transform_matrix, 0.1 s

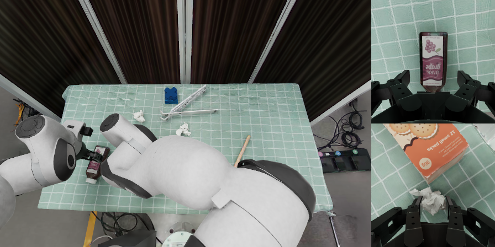R 369 126 40, -18 -29 -94, -83 55 -1, 35. L 376 377 102, 0 0 -100, -15 -99 0, 76. Camera 200 -11 881, 40 2 -92, 4 -100 0
right matrix: -0.523 -0.833 -0.184 0.369 -0.780 0.554 -0.292 0.126 0.345 -0.009 -0.938 0.040; gripper: 0.035
left matrix: 0.989 -0.148 -0.002 0.376 -0.148 -0.989 0.000 0.377 -0.002 0.000 -1.000 0.102; gripper: 0.076

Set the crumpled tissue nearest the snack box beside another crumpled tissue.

right matrix: -0.523 -0.842 -0.133 0.377 -0.818 0.539 -0.199 0.133 0.240 0.005 -0.971 0.040; gripper: 0.032
